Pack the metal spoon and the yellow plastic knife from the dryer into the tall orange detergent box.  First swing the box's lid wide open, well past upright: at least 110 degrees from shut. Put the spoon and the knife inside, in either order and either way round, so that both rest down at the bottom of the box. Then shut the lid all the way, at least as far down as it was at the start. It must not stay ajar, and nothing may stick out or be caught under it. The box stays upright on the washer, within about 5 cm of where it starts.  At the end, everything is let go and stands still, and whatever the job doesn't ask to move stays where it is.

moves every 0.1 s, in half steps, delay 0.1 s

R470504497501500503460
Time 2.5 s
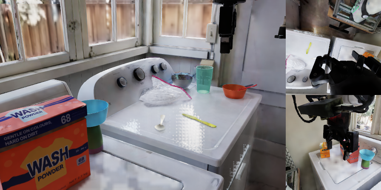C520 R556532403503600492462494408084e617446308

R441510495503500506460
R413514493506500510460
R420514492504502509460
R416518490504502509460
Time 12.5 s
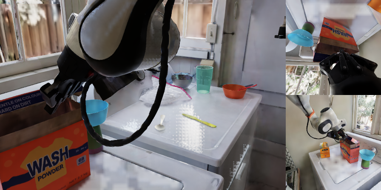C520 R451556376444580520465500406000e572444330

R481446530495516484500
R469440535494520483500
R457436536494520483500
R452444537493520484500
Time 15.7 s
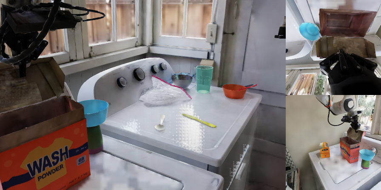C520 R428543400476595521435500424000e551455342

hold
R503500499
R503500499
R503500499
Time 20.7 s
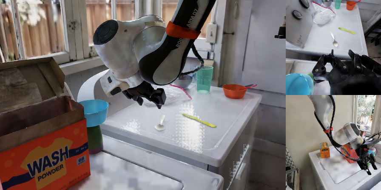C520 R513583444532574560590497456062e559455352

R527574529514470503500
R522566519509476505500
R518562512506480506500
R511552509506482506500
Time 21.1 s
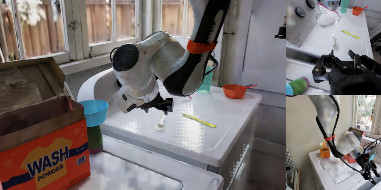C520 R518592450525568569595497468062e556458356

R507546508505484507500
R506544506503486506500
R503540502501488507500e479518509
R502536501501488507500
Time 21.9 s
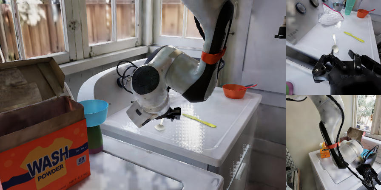C520 R523599454519564575598497478062e553462360

R492524493499492506500
R490520490498494508500
R488516489496496507500
R488514489496496507500
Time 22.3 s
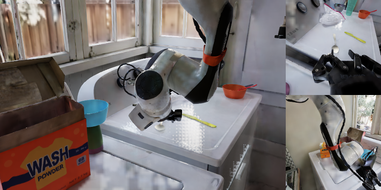C520 R523601455518563576598497480062e552463360

R489512487496496507500
R489514487496496507500
R492510489497498505500
R495508493
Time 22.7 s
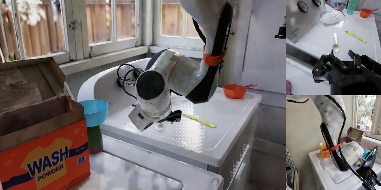C520 R522602454515564575598498481062e552463360

R497504496
hold
hold
hold
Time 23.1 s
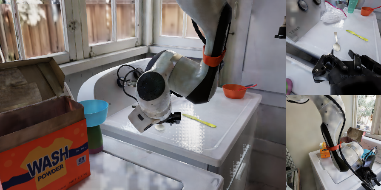C520 R522602453515565575598499481062e551464360

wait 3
R500502504
R500506509
R500508512
R498512515500498500500
R500514516
R500514516
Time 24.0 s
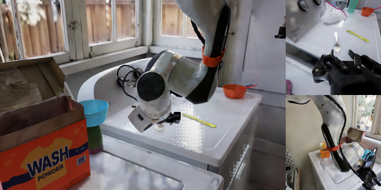C520 R521603455514564575598499482062e550465361

R500514516
R499514518
R500514516
R502514517
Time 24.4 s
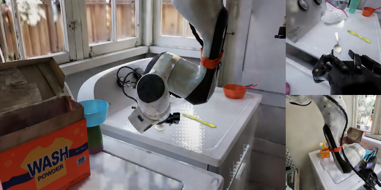C520 R521604457514564576598499482062e549466362

R501516519499498502500
R502514517
R502514517
R501514519
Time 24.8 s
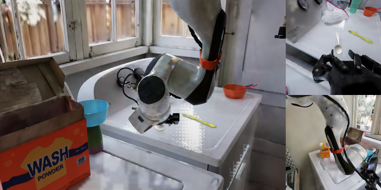C520 R521606459513564576599499483062e549468363

R500514516
R501514519
R501516519
R502514517
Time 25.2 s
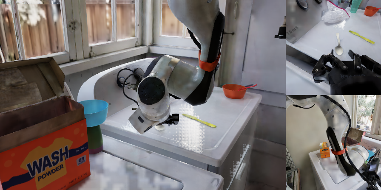C520 R521607461513564576599499483062e548469365

R502516517497498501500
R499516518
R500514516
R502514517
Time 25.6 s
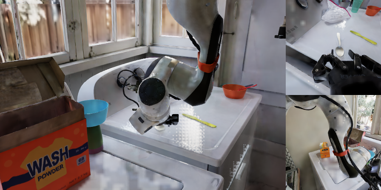C520 R521609463512564576599499484062e547471366

R502516517
R500514516
R501518514
R499520513
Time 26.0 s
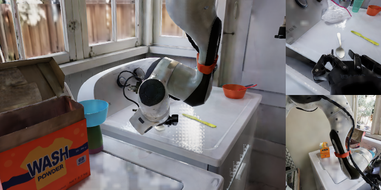C520 R521610465512564576599499485062e547473368

R501518510
R500518509
R501520507
R500522504
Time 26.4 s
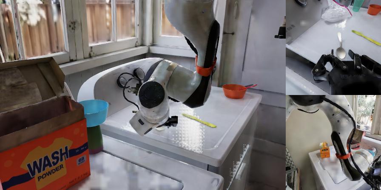C520 R521612466512564576599499485062e546475369

R501524503
R501524503
R501524503
R499524502
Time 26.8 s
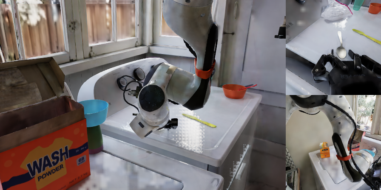C520 R521615466512564576599499485062e545476369

R499526502
R503526499
R504526497
R500500500500500500500
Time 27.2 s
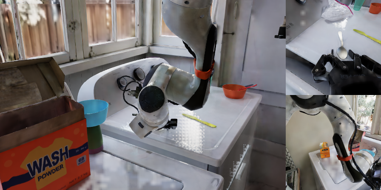C520 R520615467512564576599500485062e545477370

hold
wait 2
R500502500500500500460
R500506500500500500460
R501506498500500500460
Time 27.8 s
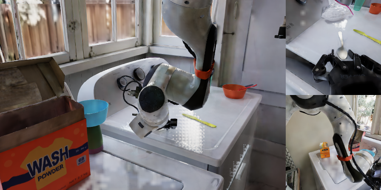C520 R520614467512563576599500485050e545477370

R502508497498500499460
R501510494497500501460
R501510494497500501460
R501510494497502501460
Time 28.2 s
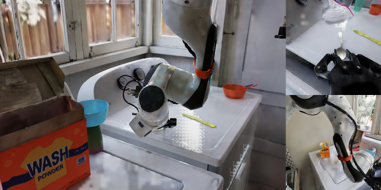C520 R520614468511563577599500486040e545477370

R501510494
R502510492
R502510492
R502510492
R502510492
R502472492
R502432492
R497396485495504502490
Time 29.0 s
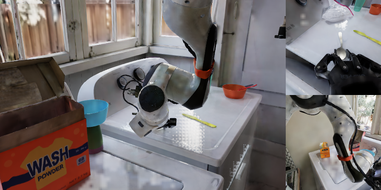C520 R519611468511563577599501485040e547474368

R495368476493508501490
R493362464488520505490
R489368450482532508490
R482380437478540511490
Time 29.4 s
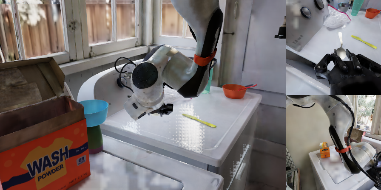C520 R516596467515567573597504476040e552466364

R475388429478544511490
R476394427477546508490
R477398426476546507490
R477400426475546509490
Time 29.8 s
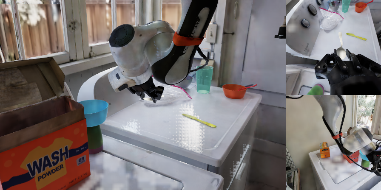C520 R509580460525575561588508453040e557458357

R474400431475546509490
R471402433475546511490
R465406435475546511490
R463412436474546510490
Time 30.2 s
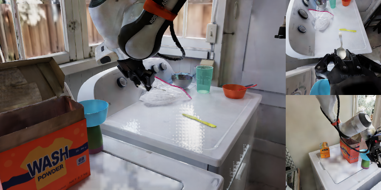C520 R504565451532583545573509432040e560454352

R459416434473546512490
R455420434473546512490
R450424433472546514490
R448428432477546517490
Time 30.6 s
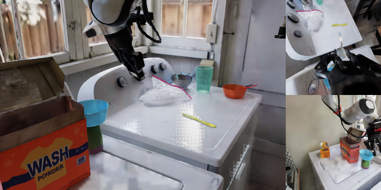C520 R498553443535590527554505416040e560453350

R444432432483548523490
R442440431488548525490
R441442428490548526490
R443442425492548527490
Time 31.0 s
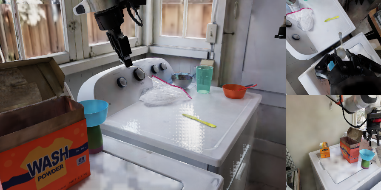C520 R490543436528595516532506405040e560453349

R445442421493548528490
R445444419493548528490
R445446417493546528490
R445450417493546528490
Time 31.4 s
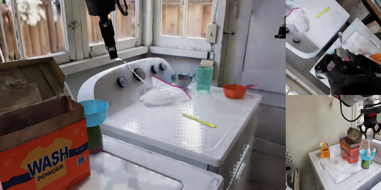C520 R481535428516598510507509401040e562451346

R445454417494546531490
R445458417494546531490
R445462419496546532490
R446468420496546532490
